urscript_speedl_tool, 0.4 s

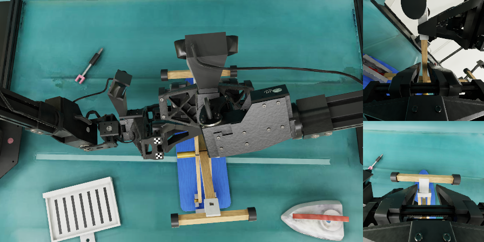R 30 616 240, -4 77 64, 100 -2 8, 37. L 16 671 177, 100 0 9, 5 -76 -65, 10. Camera 799, -1 96 27, 100 1 0

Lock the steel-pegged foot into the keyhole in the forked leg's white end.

speedl(in_tool([-0.008, 0.004, -0.066, 0.03, 0.06, -0.05]), a=5) # right
rq_move(84) # right
speedl(in_tool([0.000, 0.000, 0.000, 0.00, 0.00, 0.00]), a=5) # left
rq_move(255) # left
